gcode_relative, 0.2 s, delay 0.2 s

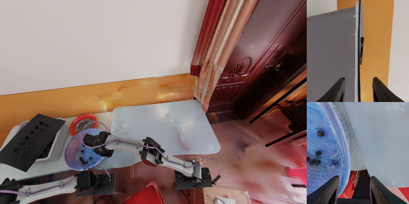R 154 245 134, 6 22 -97, -26 -94 -23, 36. L 25 746 143, 91 41 -2, 1 2 100, 31. Camera -91 -40 944, 62 -4 -79, -6 -100 0

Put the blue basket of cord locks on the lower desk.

T1 G91 G1 X-1.2 Y0.9 Z0.9 A0.0 B0.0 C0.0 S36.4
T2 G91 G1 X0.0 Y0.0 Z0.0 A0.0 B0.0 C0.0 S31.9
